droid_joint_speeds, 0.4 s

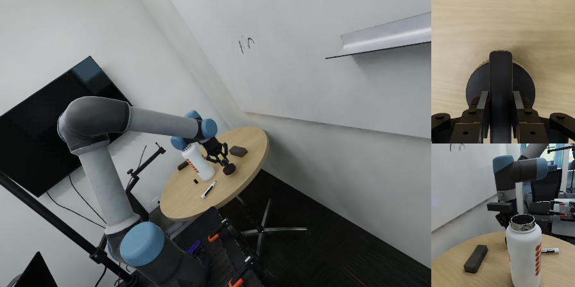R joints -206 -67 113 -135 -90 -52, 544 -119 82, 0 1 -100, 43 -90 0, 17. Camera -391 -524 578, 86 35 -36, 11 -83 -55

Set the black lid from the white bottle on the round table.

[0.00, 0.00, 0.00, -0.01, 0.00, 0.00, 1.00]
